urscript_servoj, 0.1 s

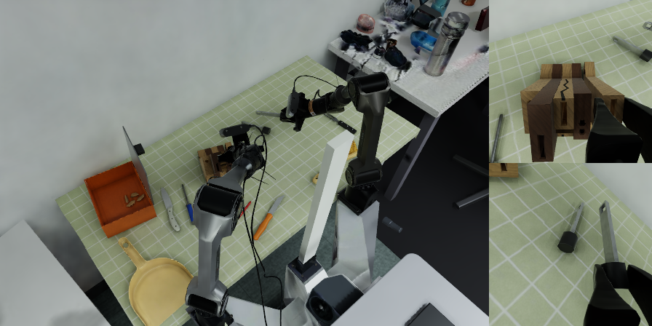R joints -25 103 -40 -79 -36 14, 389 -340 71, 71 29 -65, 61 -71 36, 28. L joints -61 107 -72 55 31 -78, 327 -63 136, 65 -28 -71, -39 -92 0, 22. Camera -321 443 1147, 47 -39 -79, -64 -77 0
servoj([-0.4388, 1.8038, -0.7061, -1.3776, -0.6303, 0.2487]) # right
rq_move(185) # right
servoj([-1.0604, 1.8728, -1.2569, 0.9595, 0.5474, -1.3553]) # left
rq_move(199) # left

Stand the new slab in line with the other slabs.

rq_move(213) # right
servoj([-1.0577, 1.8558, -1.2574, 0.9502, 0.5624, -1.3414]) # left
rq_move(227) # left
